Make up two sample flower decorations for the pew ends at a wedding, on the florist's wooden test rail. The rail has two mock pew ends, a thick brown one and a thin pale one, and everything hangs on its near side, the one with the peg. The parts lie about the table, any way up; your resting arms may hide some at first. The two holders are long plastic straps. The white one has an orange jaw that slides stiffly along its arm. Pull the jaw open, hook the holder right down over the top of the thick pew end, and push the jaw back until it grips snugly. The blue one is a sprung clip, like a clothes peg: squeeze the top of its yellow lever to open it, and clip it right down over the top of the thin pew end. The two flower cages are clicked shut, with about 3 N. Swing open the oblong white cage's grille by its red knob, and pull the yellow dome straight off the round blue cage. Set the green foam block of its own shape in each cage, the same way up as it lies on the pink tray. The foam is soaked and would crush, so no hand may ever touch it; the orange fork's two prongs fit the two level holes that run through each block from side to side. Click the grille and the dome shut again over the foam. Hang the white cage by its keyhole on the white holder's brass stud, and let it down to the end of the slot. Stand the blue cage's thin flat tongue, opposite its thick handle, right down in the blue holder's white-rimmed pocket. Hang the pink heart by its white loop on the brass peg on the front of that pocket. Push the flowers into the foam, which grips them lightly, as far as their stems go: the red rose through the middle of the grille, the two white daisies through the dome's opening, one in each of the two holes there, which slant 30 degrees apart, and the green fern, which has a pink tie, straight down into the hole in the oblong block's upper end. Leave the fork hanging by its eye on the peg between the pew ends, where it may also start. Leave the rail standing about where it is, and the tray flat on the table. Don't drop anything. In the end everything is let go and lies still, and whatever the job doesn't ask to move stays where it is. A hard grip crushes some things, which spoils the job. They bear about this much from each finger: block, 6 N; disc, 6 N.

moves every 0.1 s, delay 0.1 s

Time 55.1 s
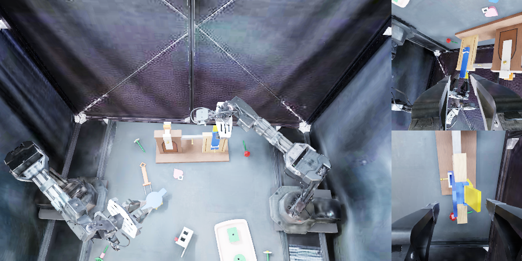C564 R523755378481598503500497600062 L459744298561567543428523565026

R474458477517468507500
R467488471517459502500
R468514472516457497500
R471531475515457493500
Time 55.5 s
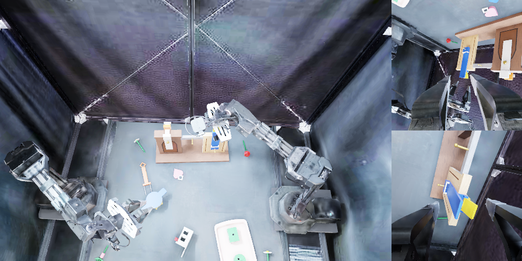C564 R513746372475596511461480590062 L459744298561567543428523565026

R472539476515456492500
R472540476515455491500
R472539476515455491500
R472540475515455491500
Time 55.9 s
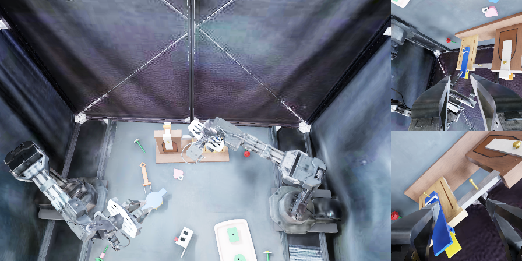C564 R502757364477596515418472550062 L459744298561567543428523565026

R472541475515455491500
R473542477514457491500
R475542478514459491500
R477548478512463490500
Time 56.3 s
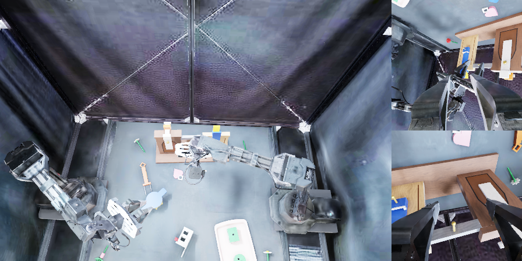C564 R490770356477595520403478494062 L459744298561567543428523565026

R478554478510465489500
R479561481507471488500
R480564483505476488500
R486554490503485492500
